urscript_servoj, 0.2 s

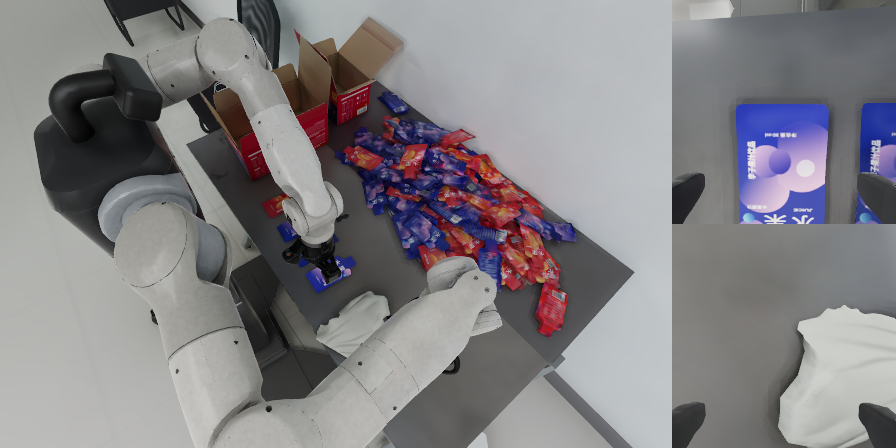R joints -159 -9 157 -102 -173 -28 -86, 295 -440 143, 1 14 -99, -91 41 5, 81. L joints 161 113 -148 -86 -25 1 -54, 238 -189 68, 0 0 -100, 8 100 0, 81. Camera 48 -517 837, 32 45 -83, 81 -59 0
servoj([-2.7727, -0.1489, 2.7360, -1.7840, -3.0262, -0.4843, -1.5024]) # right
rq_move(3) # right
servoj([2.8090, 1.9684, -2.5798, -1.4974, -0.4348, 0.0251, -0.9456]) # left
rq_move(3) # left

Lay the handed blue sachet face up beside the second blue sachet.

rq_move(1) # right
servoj([2.7367, 1.9093, -2.6846, -1.5428, -0.4552, 0.0219, -1.0333]) # left
rq_move(1) # left
